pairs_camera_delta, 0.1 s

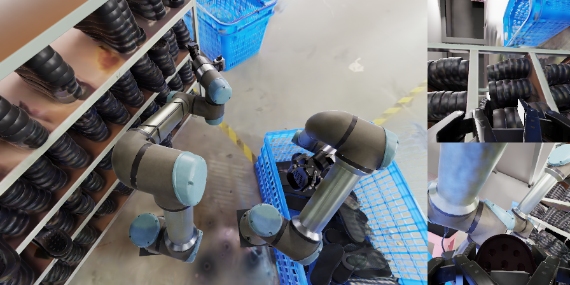R 335 160 897, -80 56 -22, -57 -82 -2, 85. L -99 -378 922, -40 -69 60, 11 61 78, 50. Camera 1452, -2 -47 -88

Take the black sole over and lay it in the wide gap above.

R: position x=+0 y=+0 z=+0 grip=-11 | L: position x=+116 y=+54 z=+5 rotation rx=-7.4 ry=+4.8 rz=+16.9 grip=+1
